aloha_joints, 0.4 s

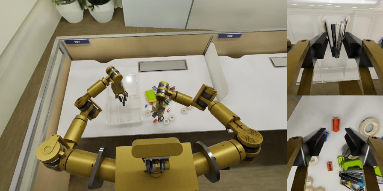R joints -28 91 33 -70 50 108 -62, 335 -78 63, 0 0 -100, 72 69 0, 39. L joints 13 86 -28 -48 -67 100 -59, 500 188 91, -7 -10 -99, 8 -99 9, 30. Camera -86 43 1266, 46 -2 -89, -5 -100 -1
[0.231, 1.508, -0.497, -0.840, -1.167, 1.739, -1.036, 0.33, -0.493, 1.583, 0.568, -1.223, 0.875, 1.885, -1.081, 0.43]

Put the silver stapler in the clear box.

[0.269, 1.506, -0.492, -0.811, -1.158, 1.686, -0.987, 0.00, -0.516, 1.603, 0.554, -1.191, 0.847, 1.849, -1.080, 0.45]
